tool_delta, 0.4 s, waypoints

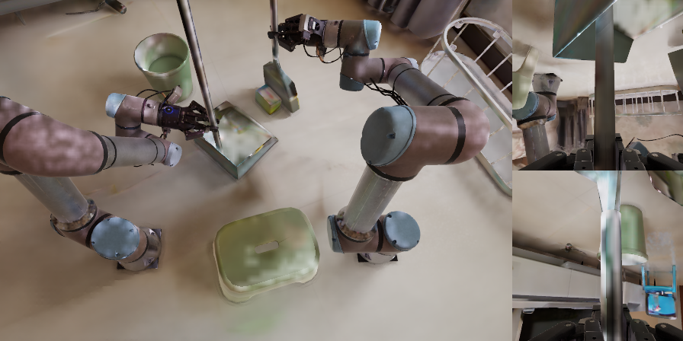R 63 696 786, -90 26 34, -33 7 -94, 23. L -122 821 514, 97 23 -7, 8 -4 100, 23. Camera 1083, 1 92 40, 100 -1 0

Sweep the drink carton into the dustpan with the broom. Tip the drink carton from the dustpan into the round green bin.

R469574521488499496477 L500500500499500500477
